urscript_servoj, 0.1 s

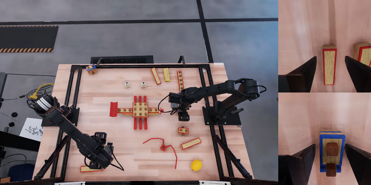R joints -10 86 39 -42 0 -7, 36 -255 16, 0 0 -100, 100 -6 0, 49. L joints -41 103 73 -59 1 -38, -216 223 73, 0 0 -100, -100 6 0, 49. Camera -301 15 1024, 42 0 -91, -1 -100 0
servoj([-0.1708, 1.4975, 0.6741, -0.7363, -0.0085, -0.1174]) # right
rq_move(98) # right
servoj([-0.7215, 1.7955, 1.2742, -1.0356, 0.0097, -0.6615]) # left
rq_move(98) # left

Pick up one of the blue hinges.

servoj([-0.1708, 1.4986, 0.6732, -0.7340, -0.0085, -0.1174]) # right
rq_move(110) # right
